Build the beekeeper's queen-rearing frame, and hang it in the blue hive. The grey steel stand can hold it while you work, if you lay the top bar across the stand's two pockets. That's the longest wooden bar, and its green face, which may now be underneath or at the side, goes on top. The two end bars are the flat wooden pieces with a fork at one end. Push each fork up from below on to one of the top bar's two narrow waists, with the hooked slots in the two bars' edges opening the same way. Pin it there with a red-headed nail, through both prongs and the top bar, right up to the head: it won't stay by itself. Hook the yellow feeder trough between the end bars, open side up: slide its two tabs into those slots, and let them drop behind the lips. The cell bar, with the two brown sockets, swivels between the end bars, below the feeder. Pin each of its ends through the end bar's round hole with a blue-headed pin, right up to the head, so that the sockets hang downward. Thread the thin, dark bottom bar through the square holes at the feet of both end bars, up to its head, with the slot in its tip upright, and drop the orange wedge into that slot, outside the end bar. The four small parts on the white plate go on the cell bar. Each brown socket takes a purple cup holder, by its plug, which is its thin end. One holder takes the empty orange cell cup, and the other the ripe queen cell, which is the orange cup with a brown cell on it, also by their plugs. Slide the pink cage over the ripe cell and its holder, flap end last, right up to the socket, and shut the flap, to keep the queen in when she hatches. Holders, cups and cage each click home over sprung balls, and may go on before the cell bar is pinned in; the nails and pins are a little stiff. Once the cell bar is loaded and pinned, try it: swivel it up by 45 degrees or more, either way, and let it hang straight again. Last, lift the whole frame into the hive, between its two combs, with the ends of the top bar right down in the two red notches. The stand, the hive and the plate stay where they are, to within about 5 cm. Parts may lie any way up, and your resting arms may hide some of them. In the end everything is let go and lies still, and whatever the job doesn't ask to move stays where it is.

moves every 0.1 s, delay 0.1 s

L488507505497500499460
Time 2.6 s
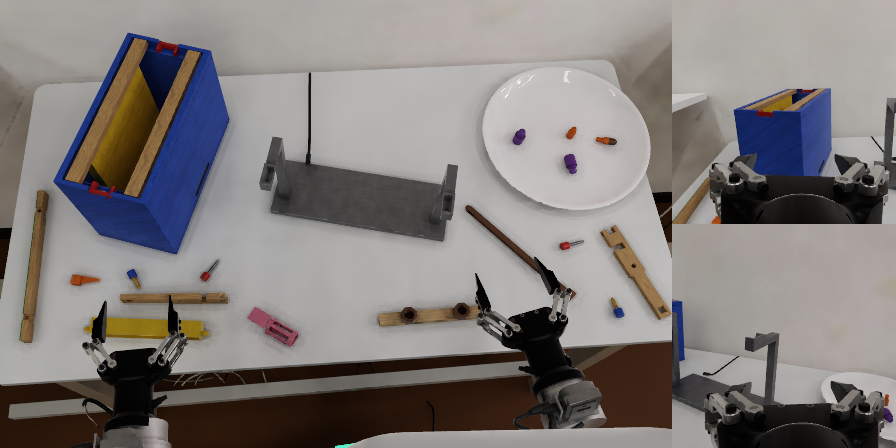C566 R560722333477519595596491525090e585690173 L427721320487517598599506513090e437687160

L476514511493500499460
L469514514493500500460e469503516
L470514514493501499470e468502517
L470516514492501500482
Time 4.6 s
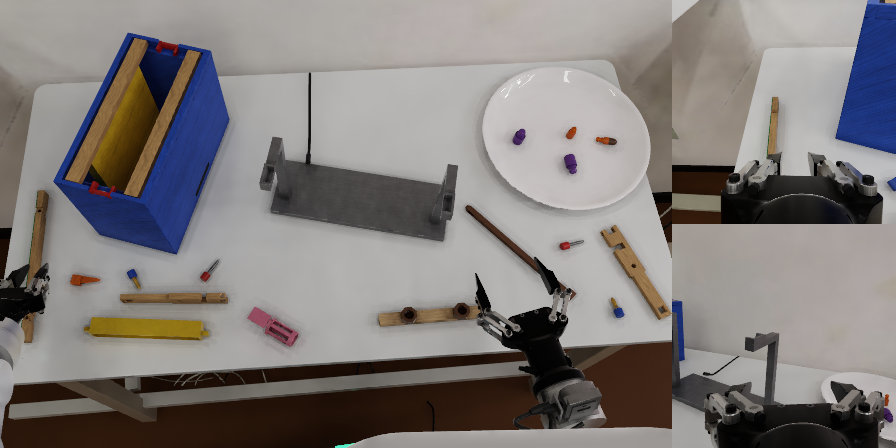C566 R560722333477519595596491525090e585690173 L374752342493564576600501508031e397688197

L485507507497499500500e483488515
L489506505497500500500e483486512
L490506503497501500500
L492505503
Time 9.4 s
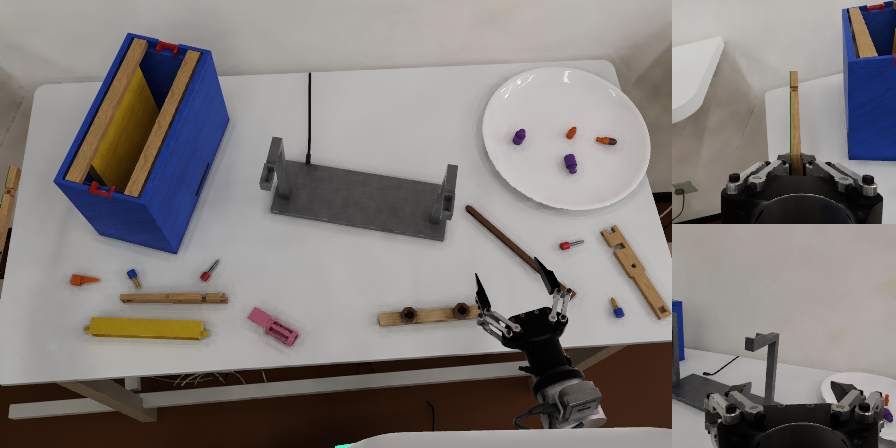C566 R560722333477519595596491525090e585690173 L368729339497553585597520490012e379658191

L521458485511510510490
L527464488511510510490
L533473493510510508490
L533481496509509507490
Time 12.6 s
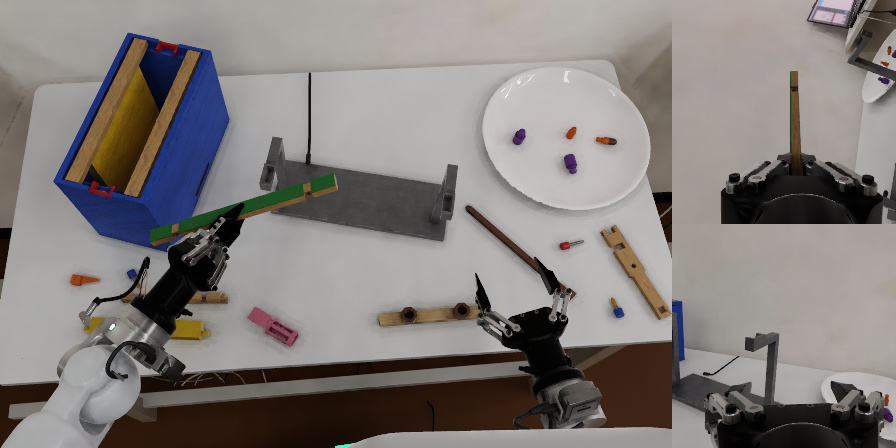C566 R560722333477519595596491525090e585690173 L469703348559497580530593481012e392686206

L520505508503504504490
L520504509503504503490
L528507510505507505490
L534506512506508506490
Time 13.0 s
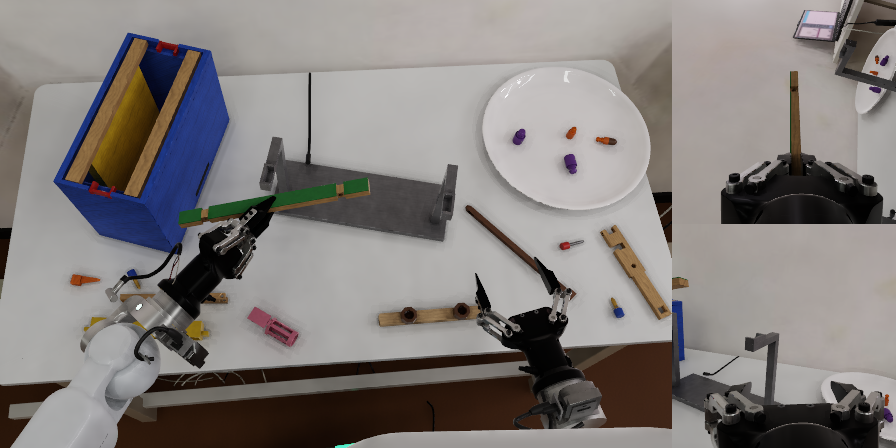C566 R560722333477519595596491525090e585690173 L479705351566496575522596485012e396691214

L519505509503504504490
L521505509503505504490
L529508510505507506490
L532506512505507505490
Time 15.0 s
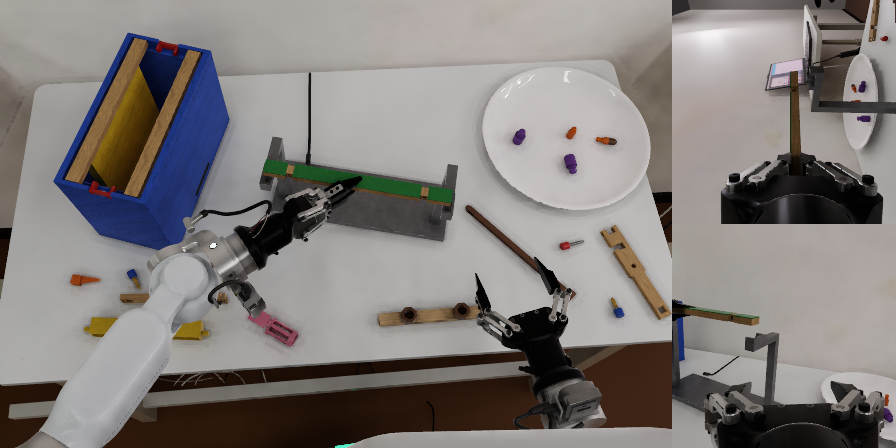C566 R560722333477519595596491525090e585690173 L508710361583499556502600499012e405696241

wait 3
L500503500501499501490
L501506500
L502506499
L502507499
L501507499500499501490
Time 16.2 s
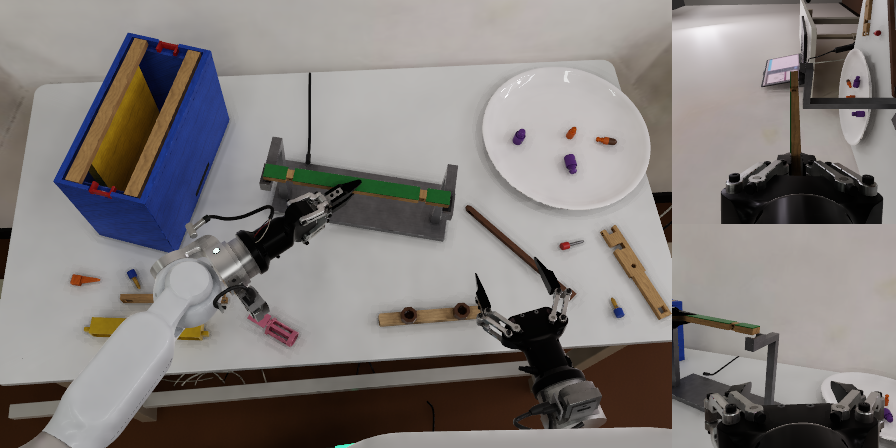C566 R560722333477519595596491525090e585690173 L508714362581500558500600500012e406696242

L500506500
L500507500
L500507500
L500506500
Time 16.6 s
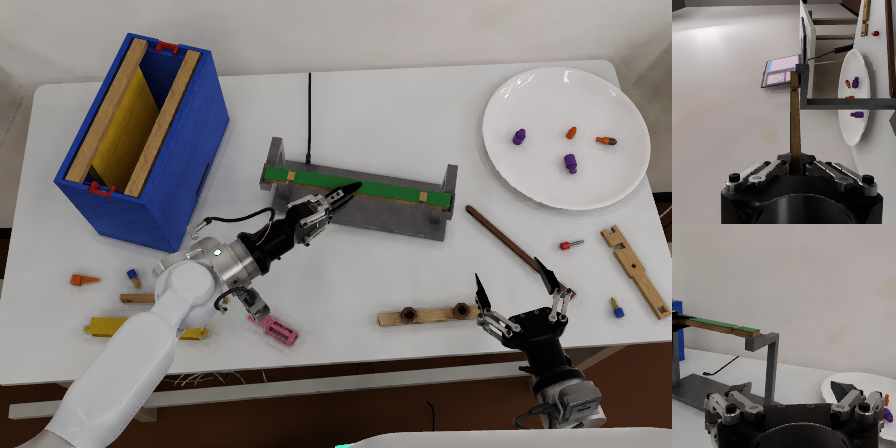C566 R560722333477519595596491525090e585690173 L508715362582499558501600500012e406696242

L500505500
L499504500
L500500500
hold
L500500499
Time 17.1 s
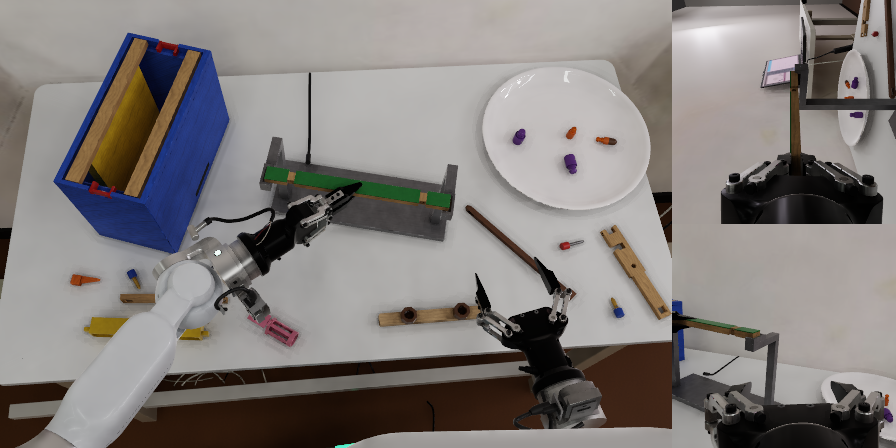C566 R560722333477519595596491525090e585690173 L508715362582500558501600500012e406696242

hold
hold
hold
hold
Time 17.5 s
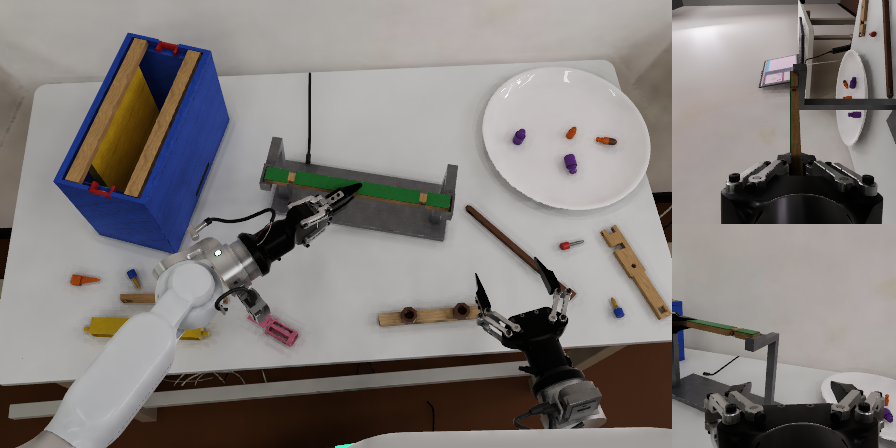C566 R560722333477519595596491525090e585690173 L508716362582500558500600500012e406696242

hold
L500498500501500499515
L500498500501500499515
L500500500500500499513
hold
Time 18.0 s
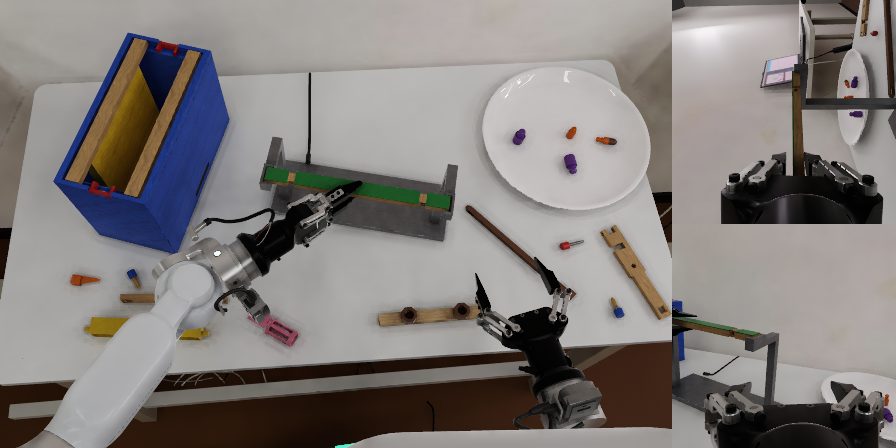C566 R560722333477519595596491525090e585690173 L508716362581500558500600500024e406696242

hold
hold
hold
hold
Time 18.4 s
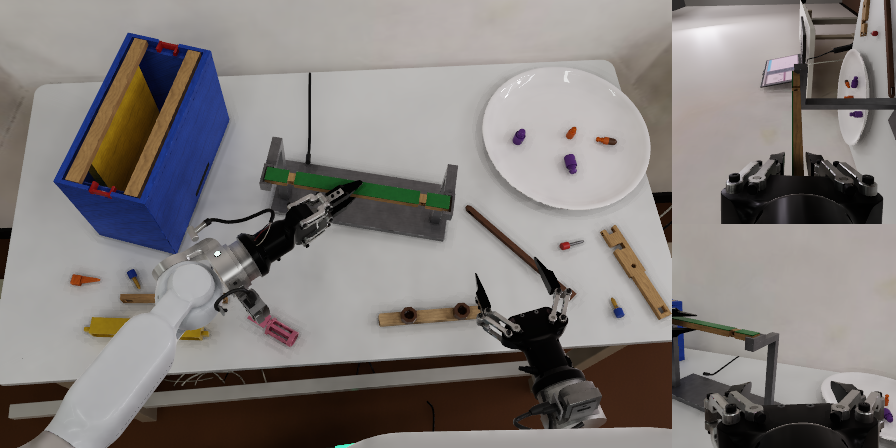C566 R560722333477519595596491525090e585690173 L508716362581499558501600500026e405696241

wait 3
L489500492
L477500484
L469505483495498504500
L470508485491495506500
L475508488488494507500
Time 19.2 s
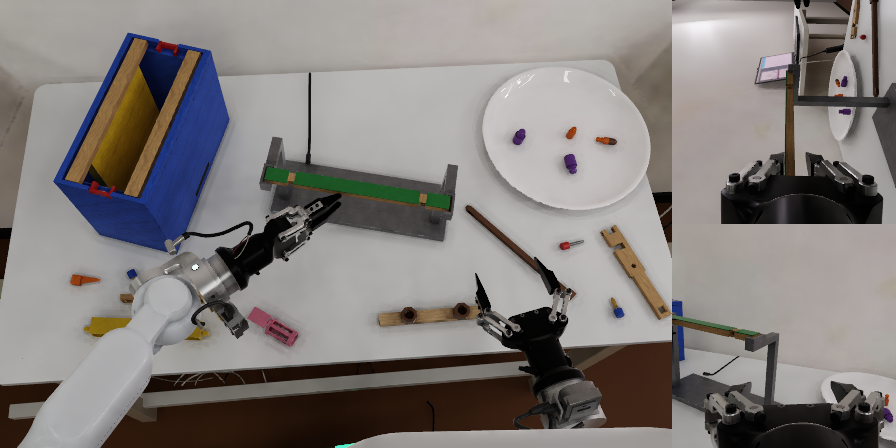C566 R560722333477519595596491525090e585690173 L498718356580505560498600494026e399693235

L479511489486493507500
L479509490487493508500
L479510490486493508500
L479510491486493508500
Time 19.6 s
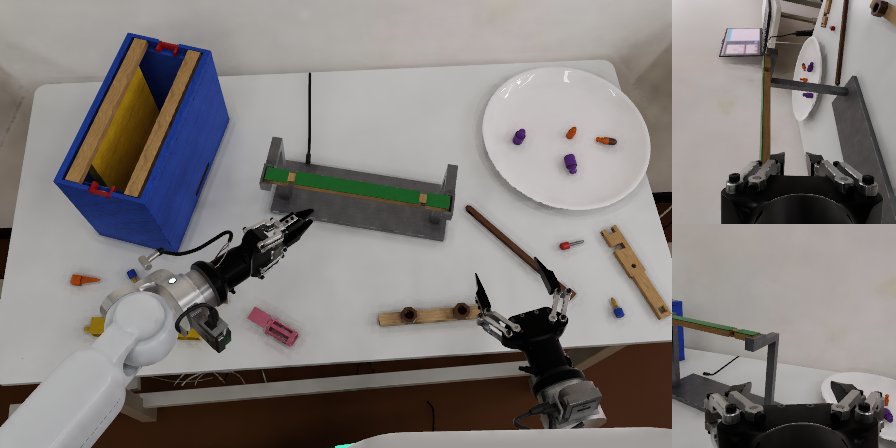C566 R560722333477519595596491525090e585690173 L488725352571527565489596472026e391686228

L480510491486493508500
L479510491486493508500
L479509491486493508500
L478510491486493508500
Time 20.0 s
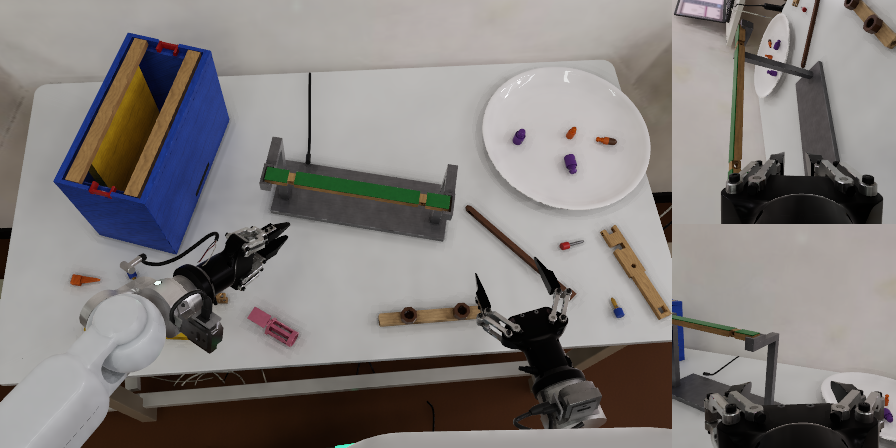C566 R560722333477519595596491525090e585690173 L479731349559549564484585450026e386680225

L479510492486494508500
L478510493486493508500
L478509494486493508500
L478510493486493508500
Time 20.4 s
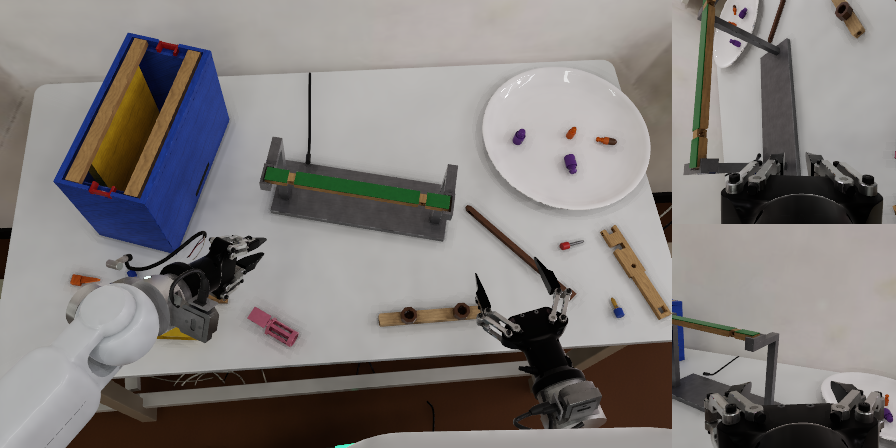C566 R560722333477519595596491525090e585690173 L469737345546569556481569430026e383677227

L477509495487493509500
L478511493486493509500
L479511493486492508500
L478512494486492508500
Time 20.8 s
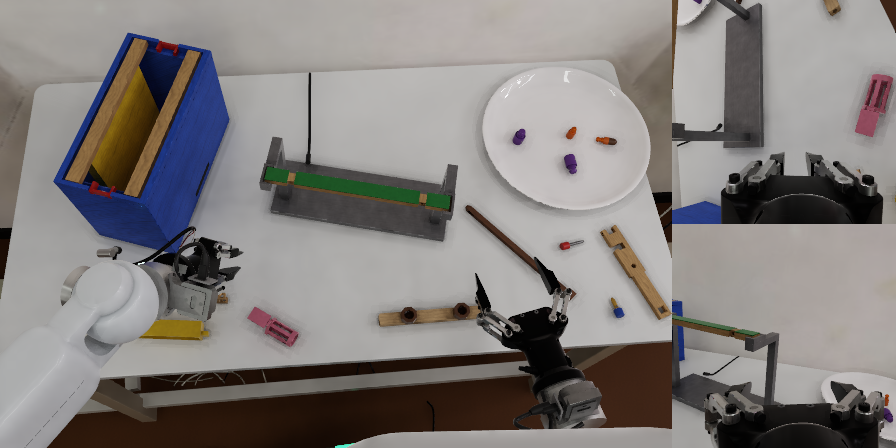C566 R560722333477519595596491525090e585690173 L459743341531585543483550415026e383676232

L477513494485493508500
L476512495486492508500
L475513495486492508500
L486508497492496505500
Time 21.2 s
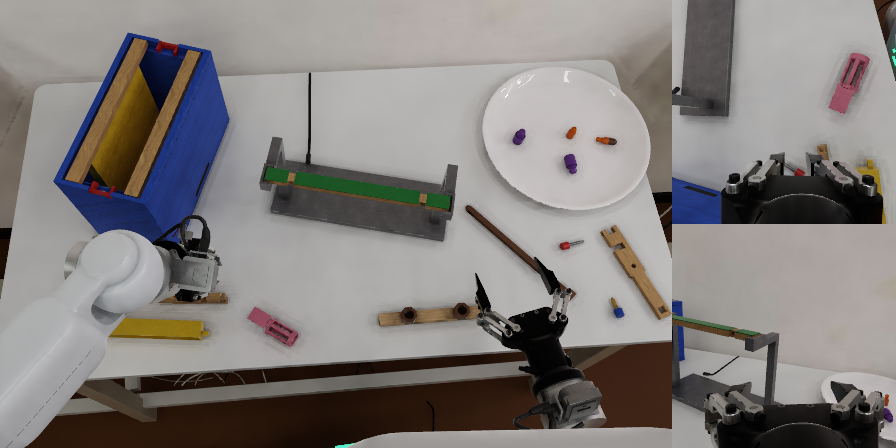C566 R560722333477519595596491525090e585690173 L450749337517595526489528405026e385676239

L487506499493496505500
L485508495490495505500
L485507498491495505500
L490504500495497503500
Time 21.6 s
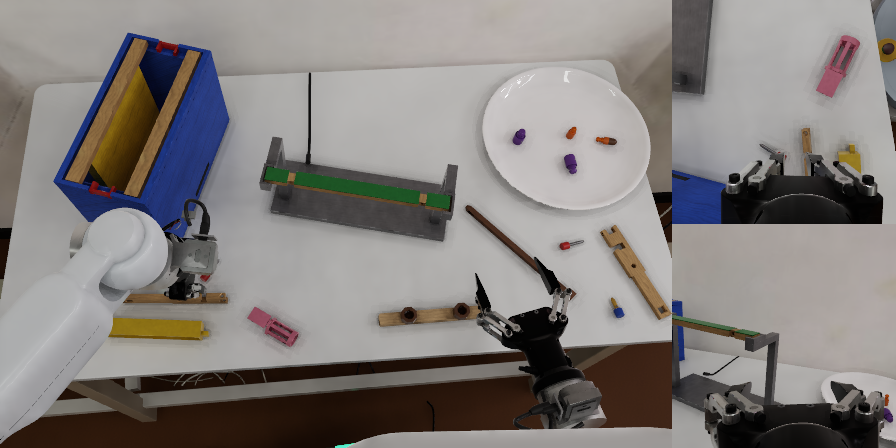C566 R560722333477519595596491525090e585690173 L444752335510599514494514401026e387676245

L493504499496498503500e497489512
L492504497495497503500e496486513
L489503499496497504500
L490503499496498503500
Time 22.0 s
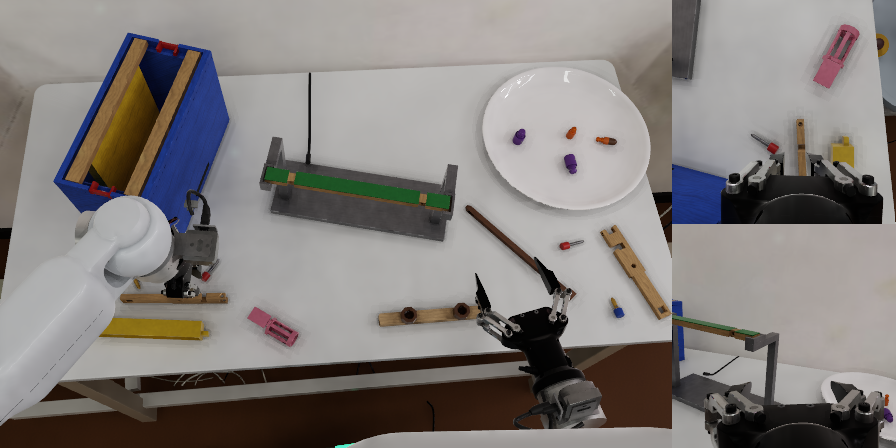C566 R560722333477519595596491525090e585690173 L441754334506600507497507400026e387673250

L493504498496498502500
L493503499496498502500e498489511
L493503499496498503500e497486512
L492501501499499503500
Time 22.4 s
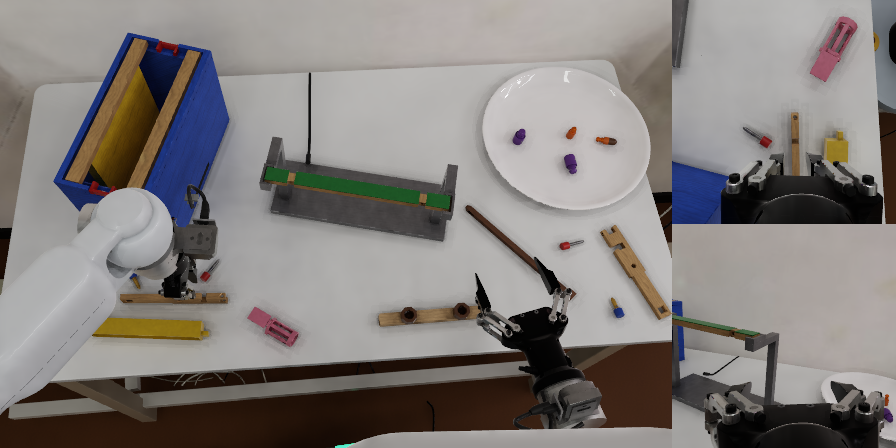C566 R560722333477519595596491525090e585690173 L439756333502600501500501400026e387671254

L497500500
L498500499
hold
hold
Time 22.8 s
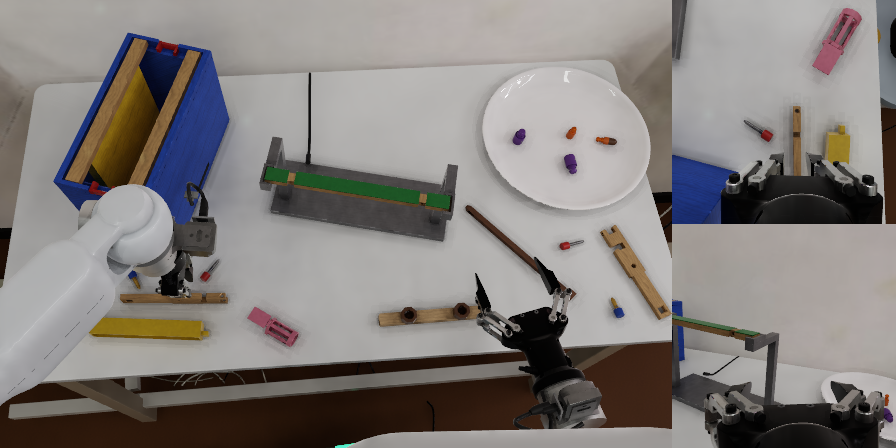C566 R560722333477519595596491525090e585690173 L438756333501600501500501400026e386670255

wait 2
L500511499499499500500
L500519498
L500519497
L500516498499499500500
L500513500e500497505
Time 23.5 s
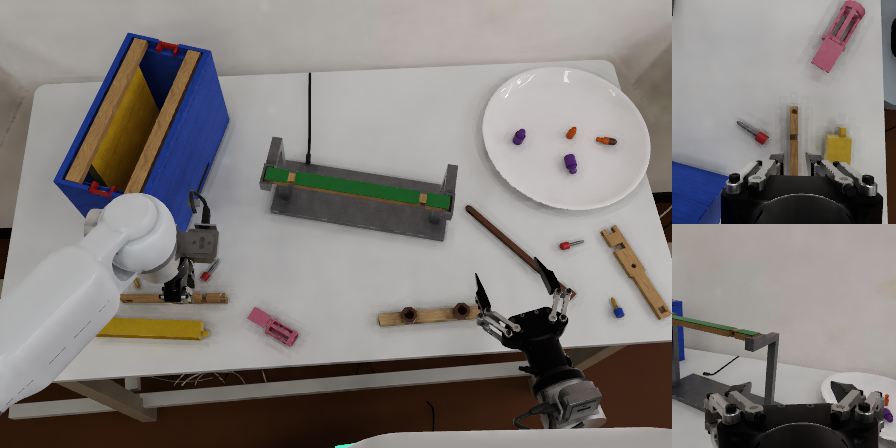C566 R560722333477519595596491525090e585690173 L438761332501600500501500400026e387671255

L500512499e499495505
L496509501
L497505502
L499505501
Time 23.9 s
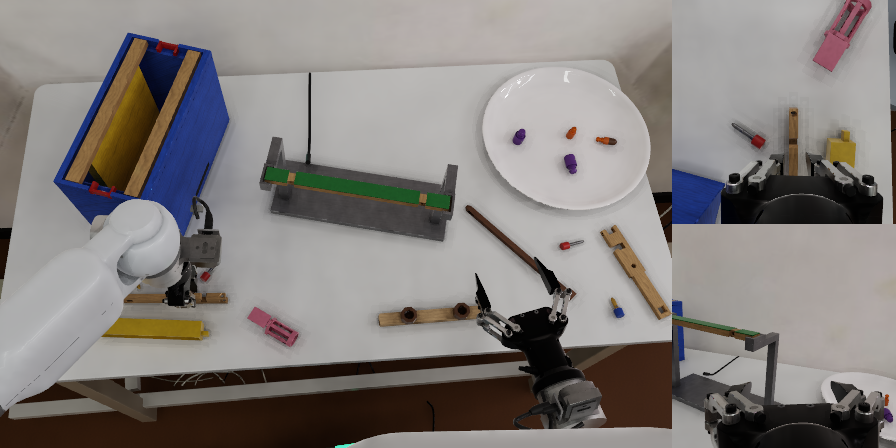C566 R560722333477519595596491525090e585690173 L438766332501600499502499400026e388671256

L501507500
L501508499
L500508500e500497504
L500505501e500496504
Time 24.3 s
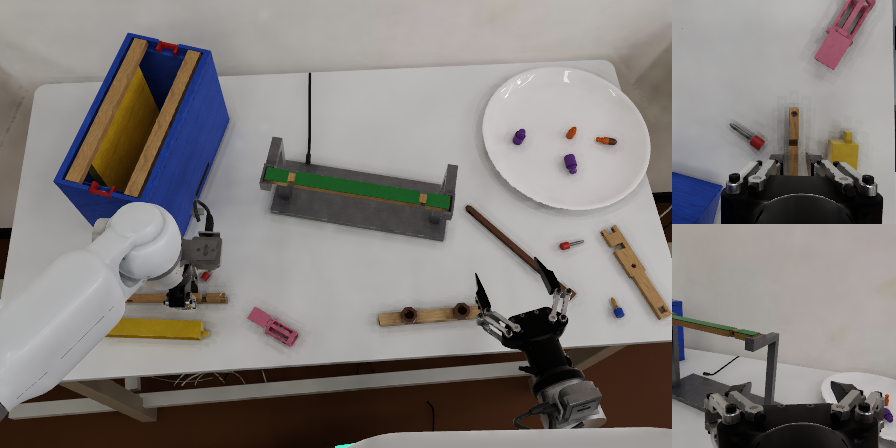C566 R560722333477519595596491525090e585690173 L438768332502600499502499400026e388672256

L497501502
L497499502
L498499502
L499499502
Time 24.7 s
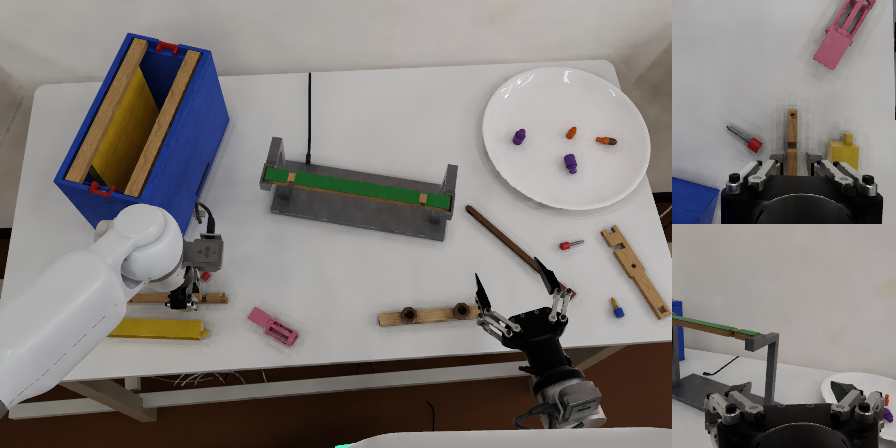C566 R560722333477519595596491525090e585690173 L438769331501600499502499400026e388671256

L499499502
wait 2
L500500501500500500474
L500500501500500500474
L500500500500500500485
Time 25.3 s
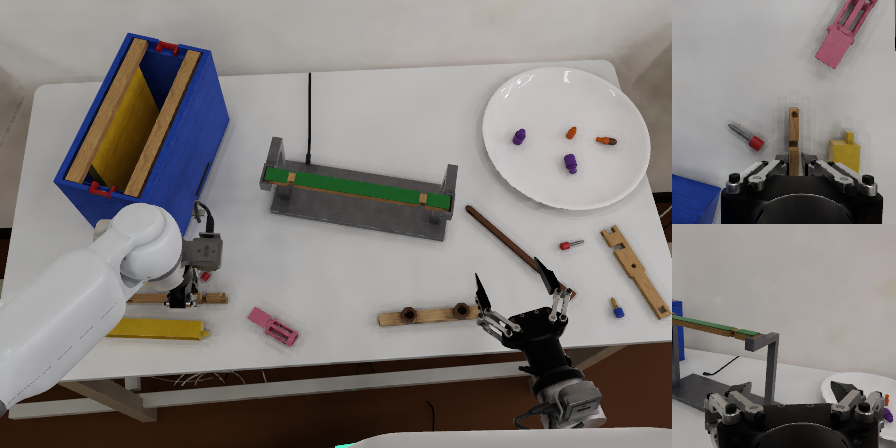C566 R560722333477519595596491525090e585690173 L438769332501600499502499400013e388671256

L501500500500500500491
L501500500500500500491
L501500500500500500491
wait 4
R502498515493501501460 L500486500
R505497529486503503460 L501471500500499499491
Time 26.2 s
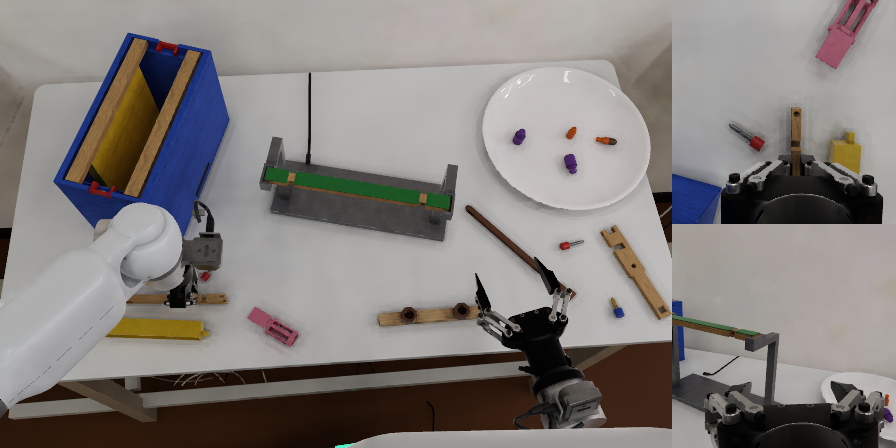C566 R560724334477522595597492525085e585691174 L438768332501600499502499400010e388670256

R503485527493502502460 L501475502
R504484528493503502471e512515533 L507479504505497494491
R507494532486505503483e513519547 L513478502509493489491
R507486535488506503492 L512476503511491487491
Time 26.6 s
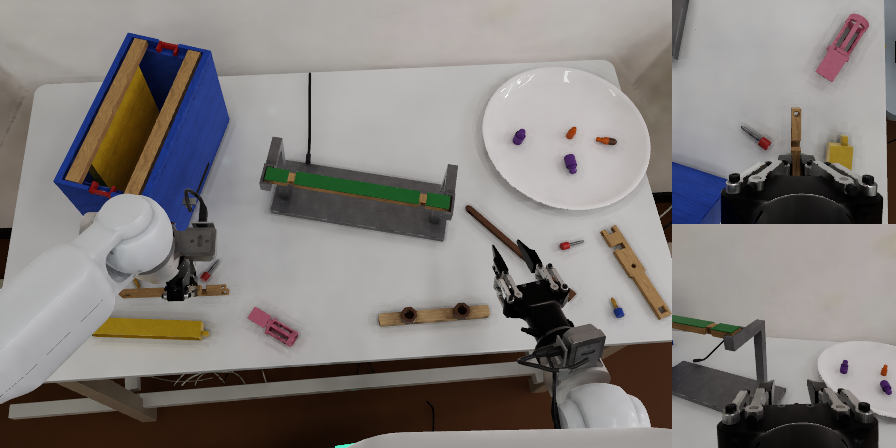C566 R562724343481540590598501520036e588697186 L440759333507600504506504400010e385668253

R509486531489508503500 L515478502510492487491
R511491520489511503500e562485549 L515480501510492487491
R514496511490510500500e566476545 L515479502511491487491
R515501503490511499500 L514480501510491487491
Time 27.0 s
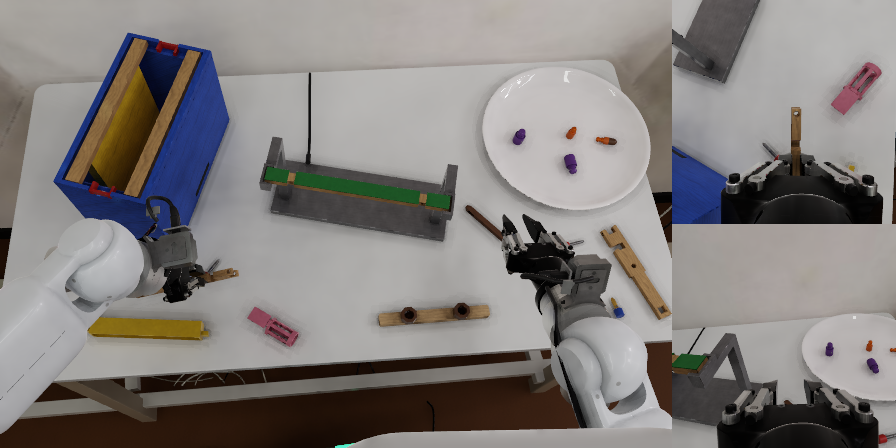C566 R566722352491556583599510504031e599699206 L446749336524594522521517404010e380667241

R516502500491513499500 L515480501510492487491
R513502500491513501500e508499528 L515480502510492487491
R513503499491514502500e503501529 L515480501510492487491
R516502501492514501500 L515482502510491487491
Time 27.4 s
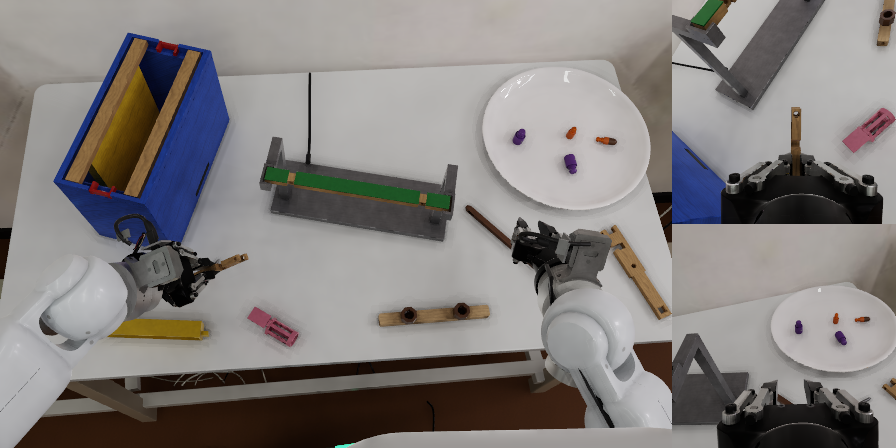C566 R575725351509569571597508479031e606697219 L453740338539582543540527412010e378667227

R514503500491514502500 L515484502510491487491
R512505500491515503500e489507530 L517487502510491487491e500502480
R513503501492515503500e494502532 L518490502510491486491e503506482
R514504501491515502500 L518495502509491487491
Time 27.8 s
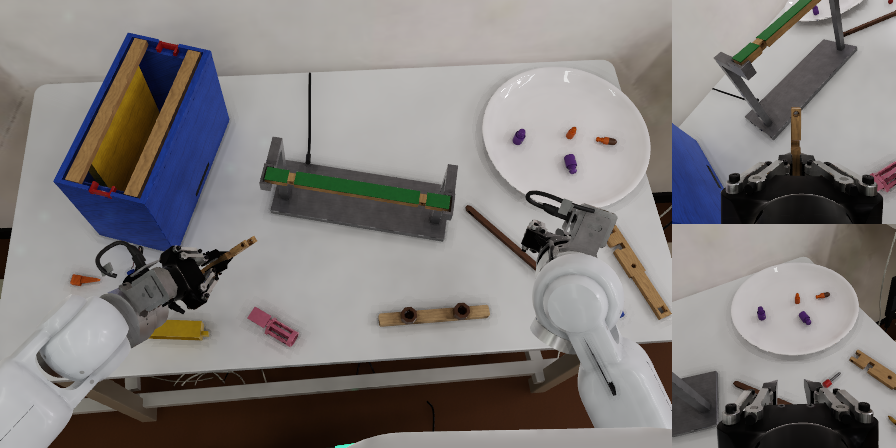C566 R580728350520578559591507460031e605697230 L458734341545567559555531423010e378669219

R514505502492515502500 L518499503508490487491
R512507504493515503500 L519499504508490486491
R536504502491516496500e574397562 L518501505508490486491
R541500507494517495500e536425550 L516504506508489487491
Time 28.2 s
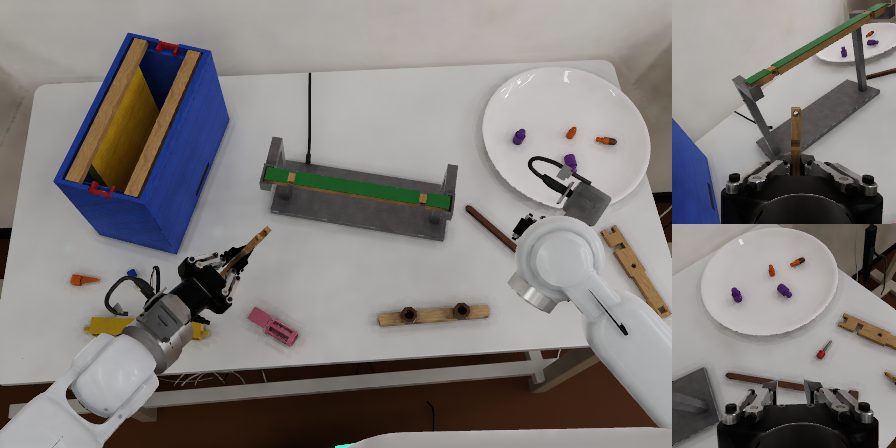C566 R580734348525587543579507440031e619681248 L466732343546549574571529436010e384677212

R528500512497517498500 L516505505508489487491
R517506512497517501500 L517506504508490487491
R512511511497517502500e495481529 L516505505508489487491
R509512511498517502500 L516506508508489487491
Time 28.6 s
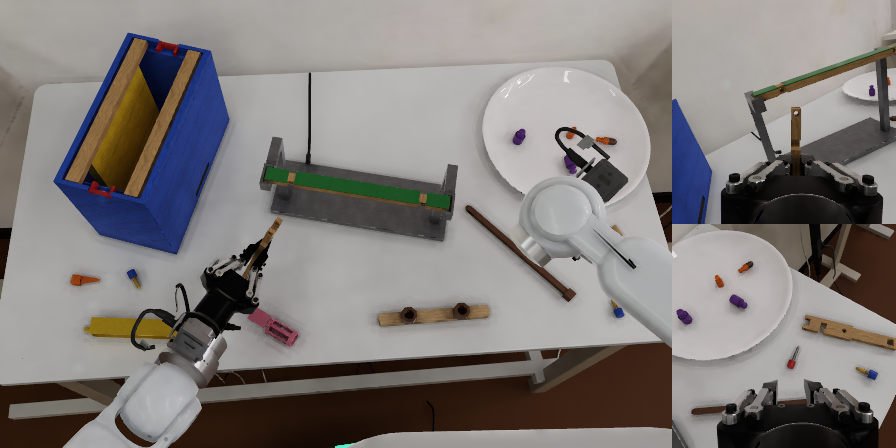C566 R590737351534590528561502421031e625662264 L473731347541529587585523452010e397690207

R508512512498517503500 L516507510507489487491
R507515510497517503500 L513510520507489487491
R507515509498516503500e489496519 L511509527506490489491
R504511506499510502500 L505509522504493493491
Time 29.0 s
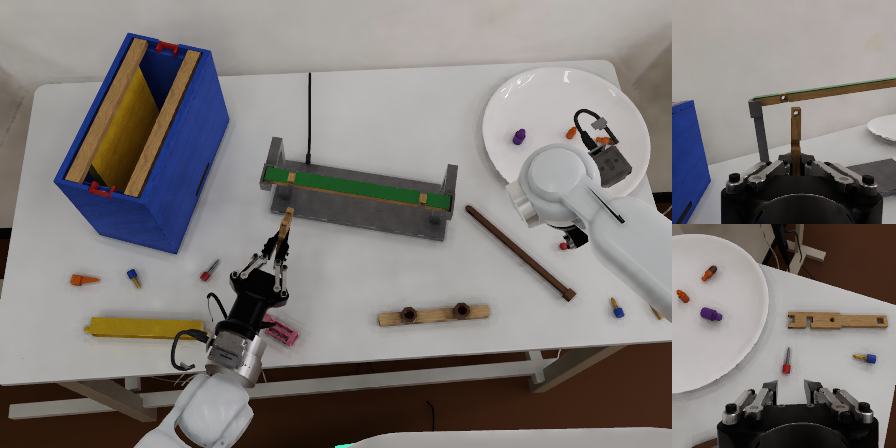C566 R594743354536592516540501408031e621660272 L479732353531511595594510468010e412702207

R506512506499504500500 L502506518503495495491
R505516504499502500500 L501507517502495496491
R505517502e499493506 L503505516502496496491
R503515500e501490506 L502505513501497497491
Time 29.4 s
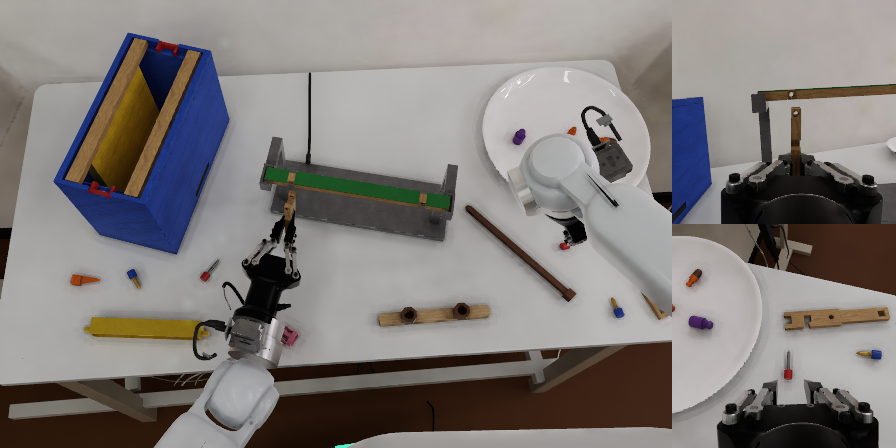C566 R596749356536593513533500406031e619660275 L481734361524504597597504476010e422708212

R507508502500501499500 L500504510501497498491
R506506502 L500502508501497498491
R504507501 L501503507
R501508500e500493504 L501502507501498499491
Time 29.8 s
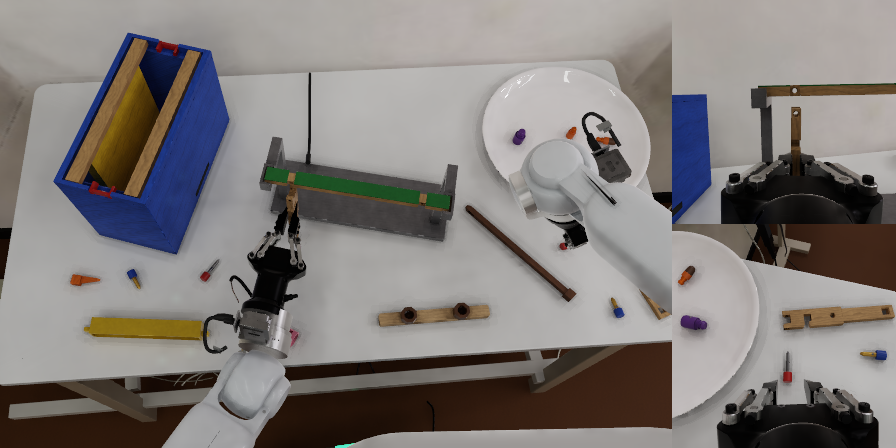C566 R598752357536592512532500405031e619658276 L481735365520502598598501480010e427710215

R502508500e500491505 L500502507502498498491
R505505503500501500500 L501503507
R503502503 L500503504e498499508
Le496499505
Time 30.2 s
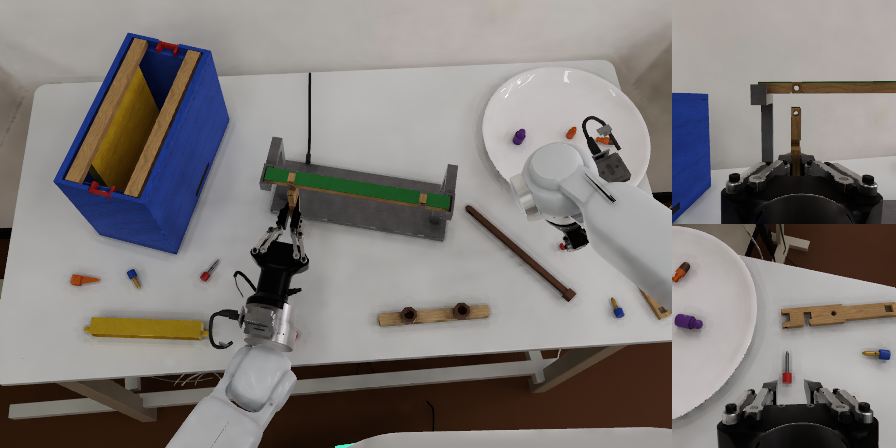C566 R599755357536593511531500405031e619656278 L482736368518500598598500482010e430711218

hold
hold
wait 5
R501511501
R502519501501501500500
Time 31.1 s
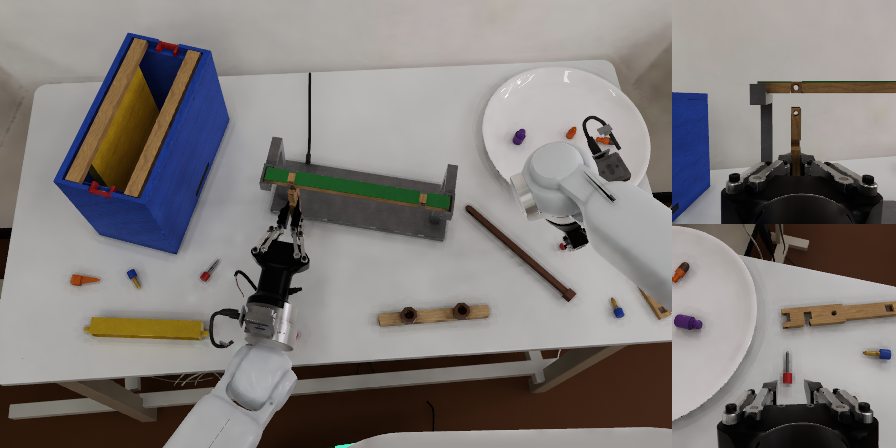C566 R599756358535593512531500405031e618657278 L482736368518499598598500482010e429711219

R502520498
R502517498499501499500
R502515499
R501513499
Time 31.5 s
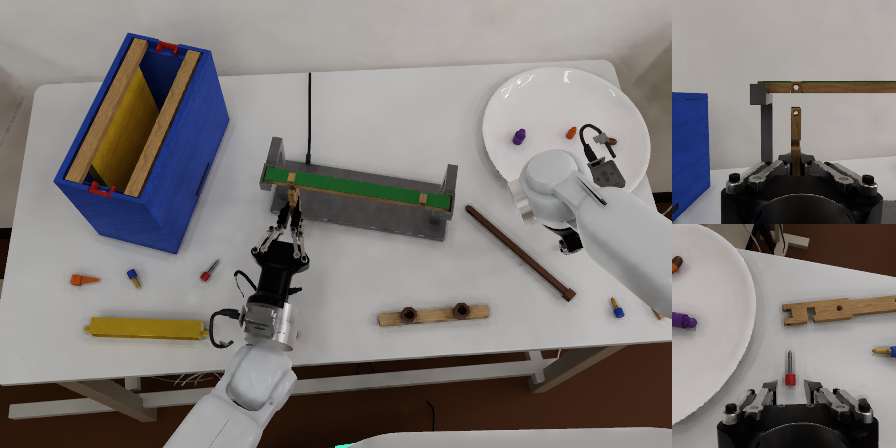C566 R599762358536593512530501405031e616659278 L482736368518499598598500482010e429711219

R502511499500501500500
R502507499
R502506499
R502506500e498499503
